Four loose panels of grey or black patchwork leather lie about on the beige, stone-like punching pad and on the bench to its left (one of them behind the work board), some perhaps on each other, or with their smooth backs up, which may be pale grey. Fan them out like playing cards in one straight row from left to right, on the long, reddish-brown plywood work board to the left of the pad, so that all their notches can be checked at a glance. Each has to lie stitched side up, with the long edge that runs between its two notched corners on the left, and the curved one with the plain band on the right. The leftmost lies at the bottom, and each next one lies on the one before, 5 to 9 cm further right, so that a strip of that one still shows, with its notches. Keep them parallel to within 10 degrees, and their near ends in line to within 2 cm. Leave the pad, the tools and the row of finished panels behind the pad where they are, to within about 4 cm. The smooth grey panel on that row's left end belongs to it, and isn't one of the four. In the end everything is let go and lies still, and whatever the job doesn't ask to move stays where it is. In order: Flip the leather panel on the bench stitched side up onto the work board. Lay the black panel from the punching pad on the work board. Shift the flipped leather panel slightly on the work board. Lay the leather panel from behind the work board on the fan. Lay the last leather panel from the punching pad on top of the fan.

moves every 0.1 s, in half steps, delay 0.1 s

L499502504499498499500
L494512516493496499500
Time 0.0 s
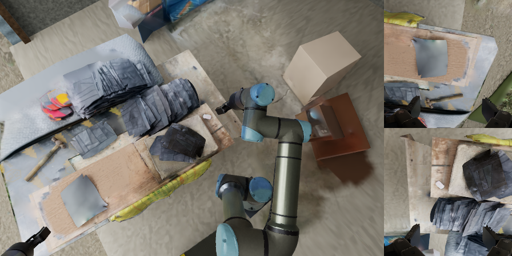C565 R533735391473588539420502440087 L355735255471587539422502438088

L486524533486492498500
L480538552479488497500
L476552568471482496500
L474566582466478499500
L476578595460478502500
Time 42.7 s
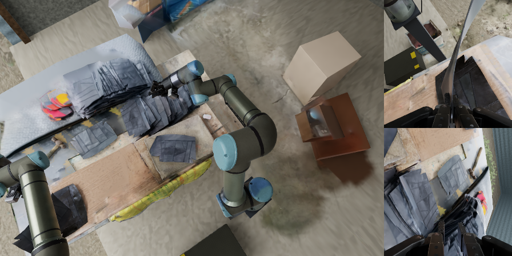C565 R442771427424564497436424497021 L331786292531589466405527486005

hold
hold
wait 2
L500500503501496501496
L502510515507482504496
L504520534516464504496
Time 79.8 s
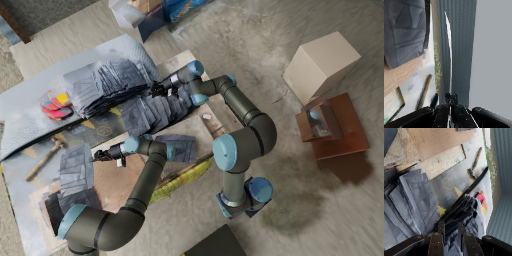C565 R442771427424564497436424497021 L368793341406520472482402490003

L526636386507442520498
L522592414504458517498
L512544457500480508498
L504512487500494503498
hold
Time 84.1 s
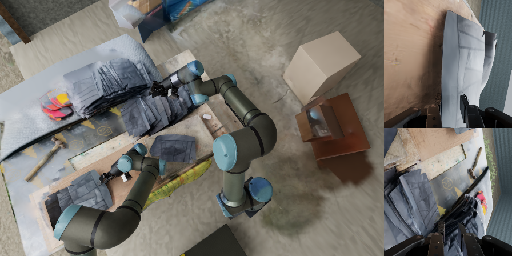C565 R442771427424564497436424497021 L371830323425548455466413464029

L516506509503502481500
L520492513502500491500
L519488512
L520478513
L525470514
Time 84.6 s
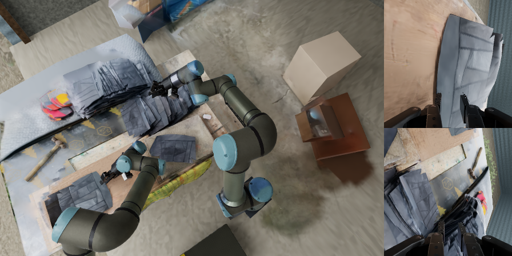C565 R442771427424564497436424497021 L374830324429556456458417463029

L523440516500504500500
L517422511500508500500
L510436507500524497500
L510464507500536497500
L509486505500546497500
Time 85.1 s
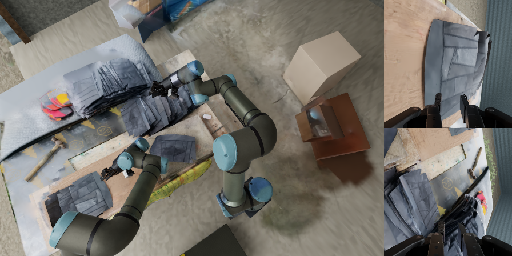C565 R442771427424564497436424497021 L378819327426556462455417467029

L510488507499546499500
L510488507499546499500
L512488508497544497500
L510488507500544497500
L512490505497544497500
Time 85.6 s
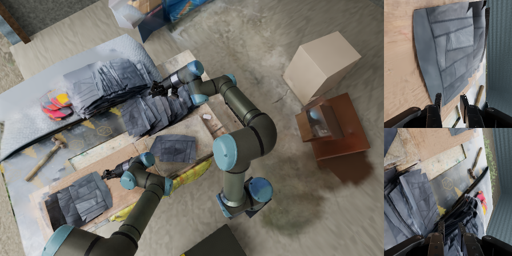C565 R442771427424564497436424497021 L380817328418557489445418486029

L512490505499546499500
L513488506499546499500
L512488505500546497500
L512488505499544499500
L512490505499544499500
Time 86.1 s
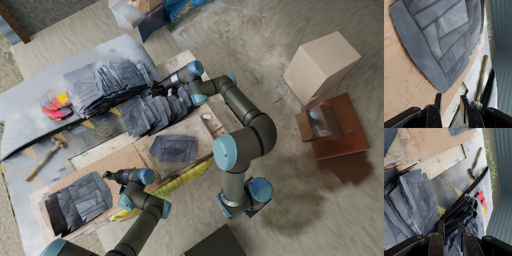C565 R442771427424564497436424497021 L383815329421558517442419507029

L513490506499544499500
L512488505497546497500
L514490505497546497500
L513490504499546499500
L513490504500544497500
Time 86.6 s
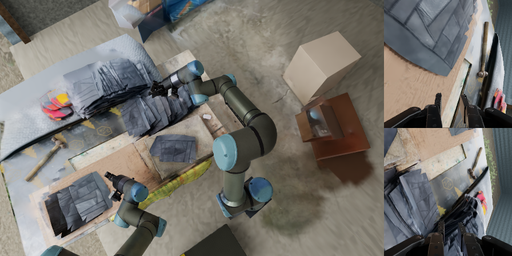C565 R442771427424564497436424497021 L386814330432560542447420528029

L512490505499544499500
L512492505497544497500
L513492504499546499500
L513492504499544499500
L509494502499528499500
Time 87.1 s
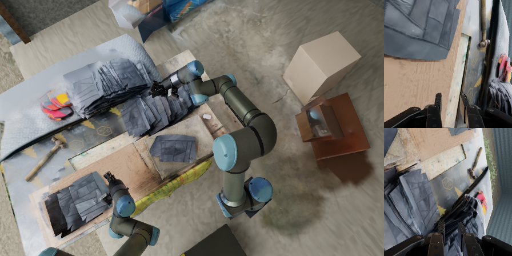C565 R442771427424564497436424497021 L388812331452561562458421545029

L501498501499512499500
hold
hold
hold
hold
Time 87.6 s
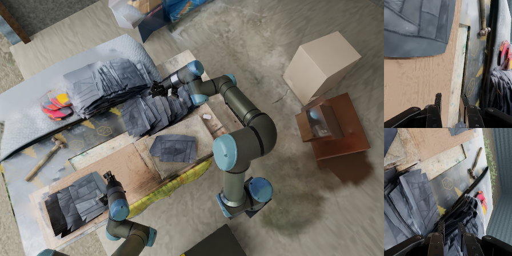C565 R442771427424564497436424497021 L389811332458562566462422549029

L543504521500512500500
L659516566497540497500
L805530605496574496500
L747524579497560497500
L783528555499566499500
L784526526500566497500
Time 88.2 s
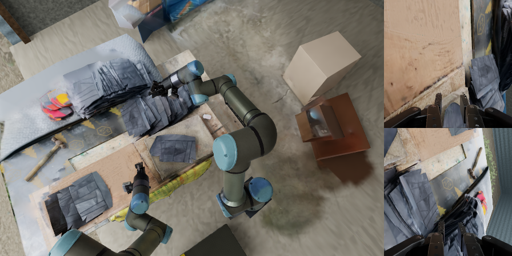C565 R442771427424564497436424497021 L430816345484564575480423561029

L754522521500558497500
L647514499499534499500
L551504498500512500500
L542504498500510500500
hold
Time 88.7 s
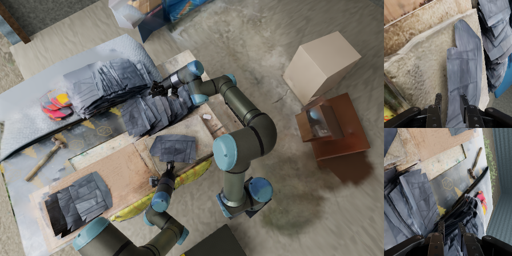C565 R442771427424564497436424497021 L470819348509564576500424565029

hold
hold
L500508506
L501516511
L502520515
L503518514
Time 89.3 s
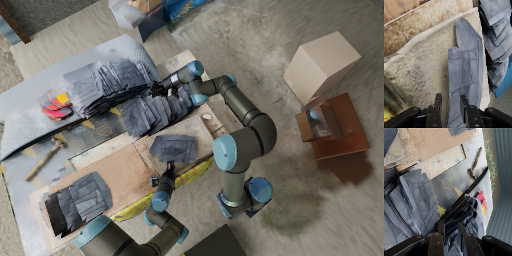C565 R442771427424564497436424497021 L470821349509564576500424565029

L503516511
L502514510
L502512510
L502508507
L502504510
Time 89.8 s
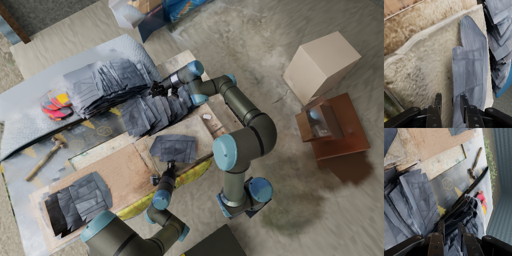C565 R442771427424564497436424497021 L471825351509565576500424565029

L503500511
L503500514
L503500511
L502502510
L500500508
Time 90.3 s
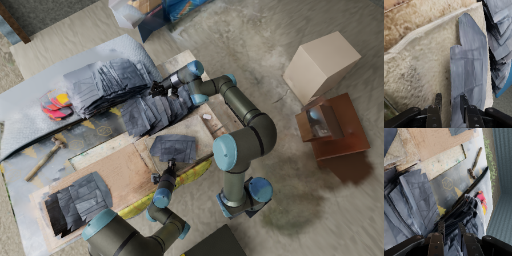C565 R442771427424564497436424497021 L471825353510564576500424565029

L500502508
L502500507
L502500507
L502498507
L502498507
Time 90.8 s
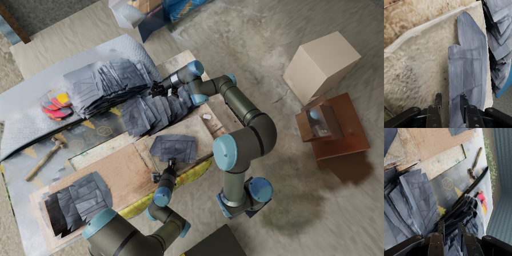C565 R442771427424564497436424497021 L471825355510564576500424565029

L502500507
L500500506
L502500507
L502500507
L502500507
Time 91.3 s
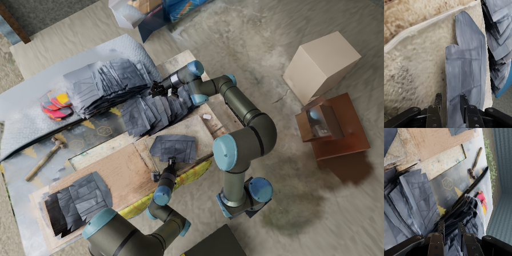C565 R442771427424564497436424497021 L471825356510564576500424565029

L500500506
L502498507
L502498507
L502500504
hold
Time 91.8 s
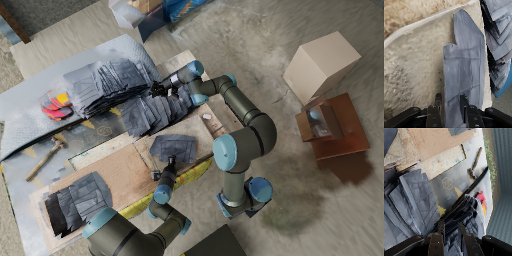C565 R442771427424564497436424497021 L471825357510564576500424565029

hold
hold
hold
L500498500500500500471
L500498500500500500471
L500498500500500500474
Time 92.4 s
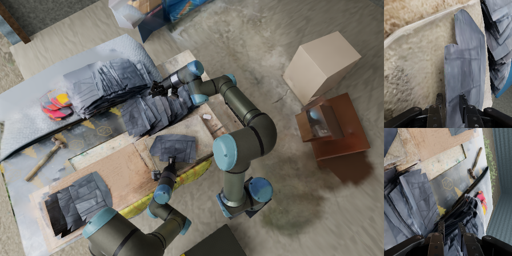C565 R442771427424564497436424497021 L471826357510564576500424565022

L500498500500500500484
L500498500500500500485
L500500500500500500485
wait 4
L501482501513498506490
L503462503525498512490
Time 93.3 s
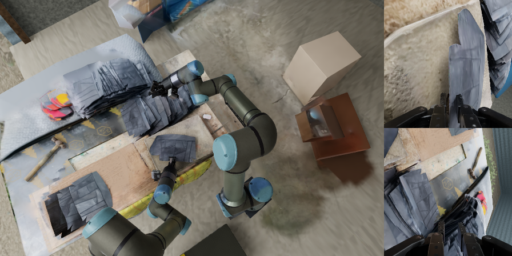C565 R442771427424564497436424497021 L471825357509564576500423564016

L503446511527498511490
L501442517520500505488
L491424510508506500492
L479406500503512497494
L449408478499526499500
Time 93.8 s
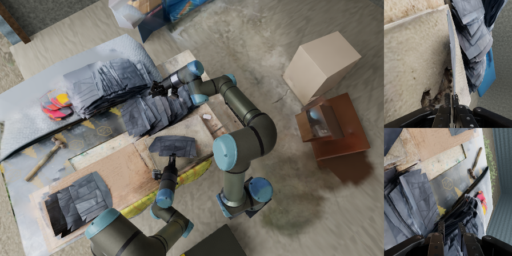C565 R442771427424564497436424497021 L471812360507552585505415552005

L429424468499538499500
L413434459499546499500
L416432461500546497497
L415434460499544499497
L416432459500544500497
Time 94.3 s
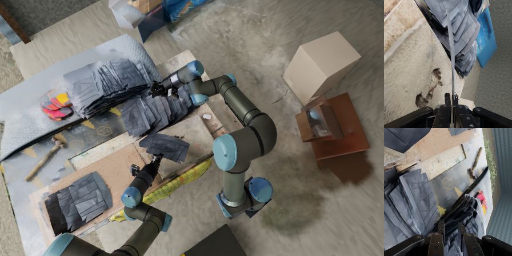C565 R442771427424564497436424497021 L455795352533553578519415550004

L416432459500544500497
L415430460501546499497
L415432460500546497497
L415430460500546497497
L416430459499544499497
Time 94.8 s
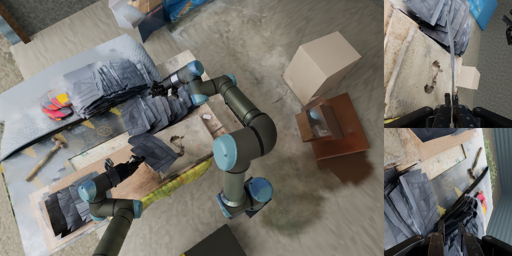C565 R442771427424564497436424497021 L436781343559554561535416541004

L415430460500544500497
L445454474501528499497
L475478488503512500497
hold
hold
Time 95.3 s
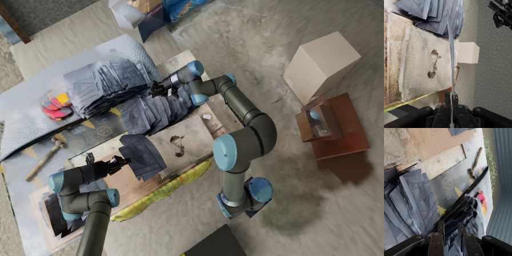C565 R442771427424564497436424497021 L424770337571553546542415532004

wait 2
L493506499
L467526497499502501497
L429554492497502506497
L392580485496502507497
L367596474496502507497
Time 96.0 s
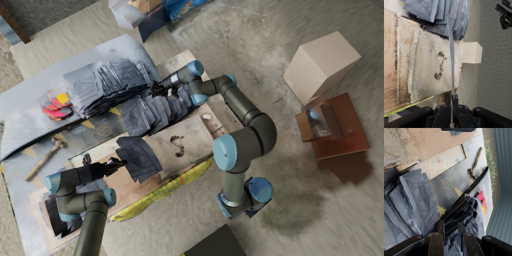C565 R442771427424564497436424497021 L416776336570555545545417533004

L354606459496504504497
L347610445
L350608433500504500497
L359602426503502497497
L379588422504502496497
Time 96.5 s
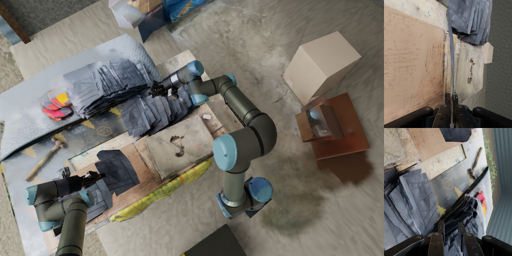C565 R442771427424564497436424497021 L384800325570558542547418533004

L400574428504500493497
L425554443504500493497
L453536463
L478516483
L493504496
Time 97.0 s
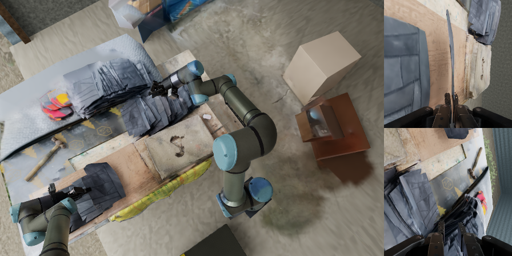C565 R442771427424564497436424497021 L366813312573553543544415530004

hold
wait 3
L499508501
L500512500
L500514500
L501512499
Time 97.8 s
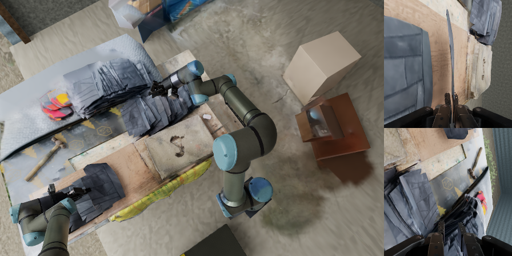C565 R442771427424564497436424497021 L365814311573553543544415530004

L501512499
L501512499
L500510500
L500510500
L500508500
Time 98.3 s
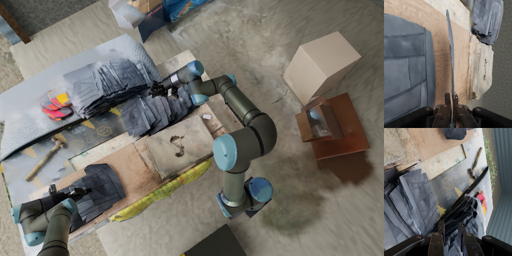C565 R442771427424564497436424497021 L365817311573553543544415530004

L500506500
L501506499
L501508499
L501508499
L501508499
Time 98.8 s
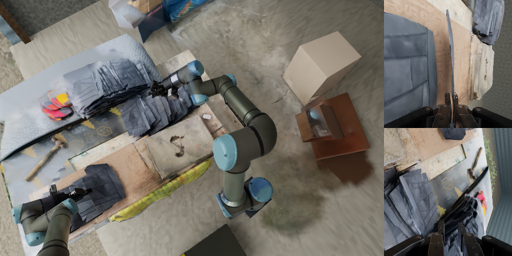C565 R442771427424564497436424497021 L365818311573553543544415530004

L501506499
L501508499
L500506500
L500508500
L500506500
